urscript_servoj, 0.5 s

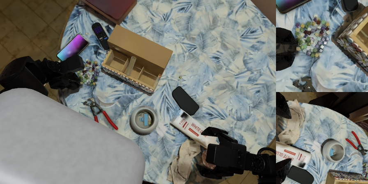R joints -27 -76 46 -124 -4 7 74, 279 -225 183, -21 36 -91, 87 50 0, 92. L joints 44 18 2 -140 -36 68 -51, 165 295 25, 23 -13 -97, -51 -86 0, 14. Camera 187 -37 917, 13 12 -98, 67 -74 0
servoj([-0.4765, -1.3324, 0.8063, -2.1648, -0.0741, 0.1292, 1.2897]) # right
rq_move(0) # right
servoj([0.7690, 0.3111, 0.0335, -2.4484, -0.6323, 1.1938, -0.8944]) # left
rq_move(216) # left

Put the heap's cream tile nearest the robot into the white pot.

rq_move(1) # right
servoj([0.7525, 0.3060, 0.0237, -2.4065, -0.5884, 1.1728, -0.8442]) # left
rq_move(219) # left
